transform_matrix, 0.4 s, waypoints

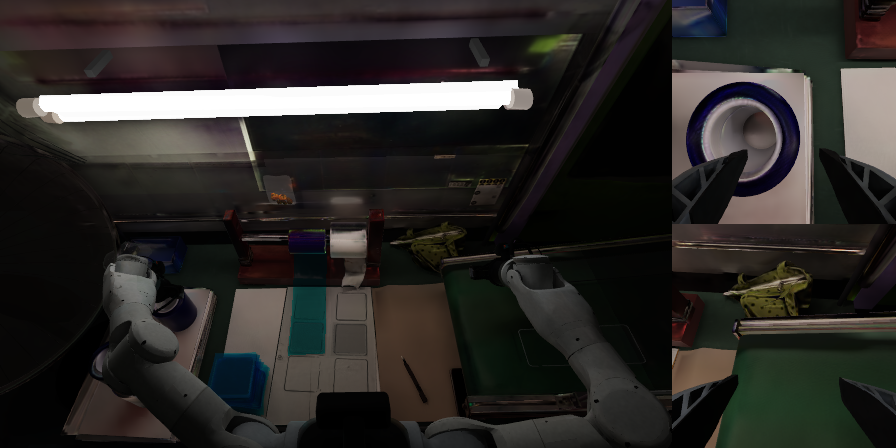R 494 -422 320, 58 4 -81, 7 -100 0, 80. L 467 589 224, 26 -1 -97, -1 -100 0, 59. Camera -65 6 1245, 63 3 -77, 1 -100 -3
right matrix: 0.810 0.068 0.583 0.494 0.055 -0.998 0.040 -0.422 0.584 0.000 -0.811 0.320; gripper: 0.080
left matrix: 0.965 -0.009 0.261 0.467 -0.008 -1.000 -0.007 0.589 0.261 0.005 -0.965 0.224; gripper: 0.059

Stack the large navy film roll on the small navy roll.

right matrix: 0.809 0.068 0.584 0.495 0.056 -0.998 0.040 -0.422 0.585 0.000 -0.811 0.320
left matrix: 0.966 -0.008 0.258 0.487 -0.007 -1.000 -0.007 0.586 0.258 0.005 -0.966 0.135
